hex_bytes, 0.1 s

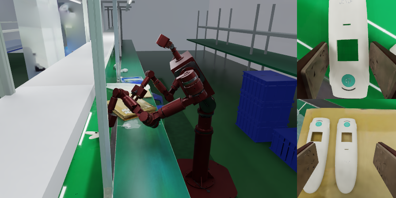R -138 648 1712, -56 75 -36, -54 -1 84, 56. L -307 712 1306, -33 91 -26, -60 1 80, 39. Base. Head 6 60. Camera 762, 0 34 94, 100 0 0

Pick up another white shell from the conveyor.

8008008008008008003DC7FF8197E77E37F8830FFF800800800800800
